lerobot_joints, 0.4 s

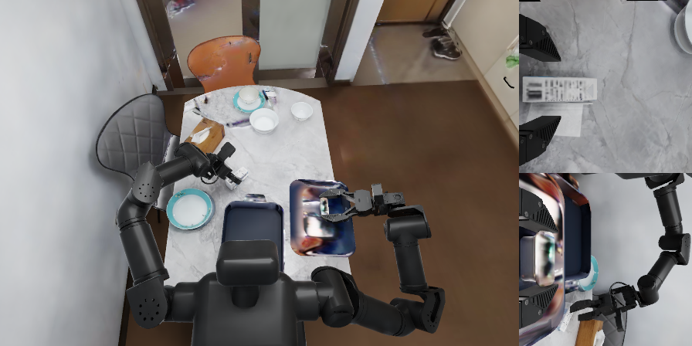R joints 27 -57 -44 -119 -49 23 89, 325 -276 291, 6 94 -34, 100 -7 0, 70. L joints -110 24 -129 -76 108 38 -6, 587 63 77, 28 -31 -91, -74 -68 0, 76. Camera -93 -18 1285, 50 -3 -87, -3 -100 2
{"right_j1.pos": 26.7, "right_j2.pos": -56.6, "right_j3.pos": -44.2, "right_j4.pos": -118.8, "right_j5.pos": -49.4, "right_j6.pos": 23.3, "right_j7.pos": 88.8, "right_grip.pos": 65, "left_j1.pos": -109.6, "left_j2.pos": 23.8, "left_j3.pos": -128.5, "left_j4.pos": -75.9, "left_j5.pos": 108.2, "left_j6.pos": 37.7, "left_j7.pos": -5.6, "left_grip.pos": 70}

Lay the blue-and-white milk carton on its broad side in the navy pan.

{"right_j1.pos": 26.7, "right_j2.pos": -56.6, "right_j3.pos": -44.2, "right_j4.pos": -118.8, "right_j5.pos": -49.4, "right_j6.pos": 23.3, "right_j7.pos": 88.8, "right_grip.pos": 27, "left_j1.pos": -104.5, "left_j2.pos": 22.0, "left_j3.pos": -126.0, "left_j4.pos": -71.3, "left_j5.pos": 105.2, "left_j6.pos": 37.8, "left_j7.pos": -6.1, "left_grip.pos": 70}
